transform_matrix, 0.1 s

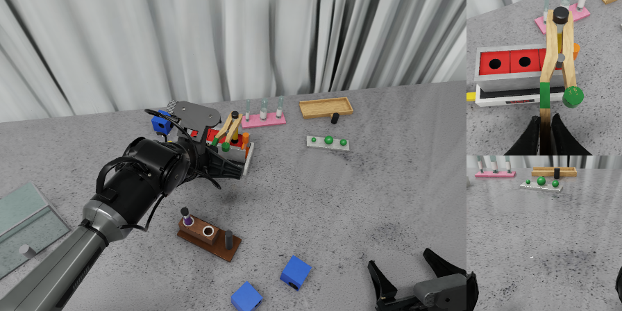R 179 -283 55, 97 6 -25, 7 -100 3, 100. L 402 43 151, 65 -34 -68, -46 -89 0, 8. Camera 8 50 657, 60 -8 -80, -14 -99 0
right matrix: 0.244 0.069 0.967 0.179 0.045 -0.997 0.059 -0.283 0.969 0.029 -0.247 0.055; gripper: 0.100
left matrix: 0.602 -0.458 0.654 0.402 -0.307 -0.889 -0.340 0.043 0.737 0.003 -0.676 0.151; gripper: 0.008

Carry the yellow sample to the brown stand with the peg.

right matrix: 0.244 0.068 0.967 0.179 0.047 -0.997 0.059 -0.283 0.969 0.031 -0.247 0.055
left matrix: 0.596 -0.450 0.665 0.375 -0.300 -0.893 -0.335 0.053 0.745 0.000 -0.667 0.162; gripper: 0.000
